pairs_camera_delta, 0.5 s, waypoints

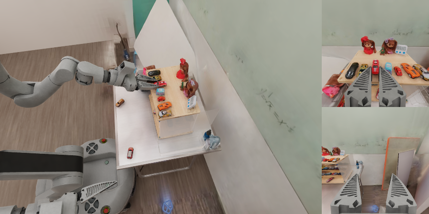R -153 321 566, 92 6 40, 18 83 -53, 119. L -29 -119 886, 85 7 52, 24 82 -51, 26. Camera 963, 0 -53 -85

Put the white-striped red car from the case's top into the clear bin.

R: grip=-1 | L: position x=+4 y=-23 z=-37 rotation rx=-0.1 ry=-0.1 rz=+0.0 grip=-13
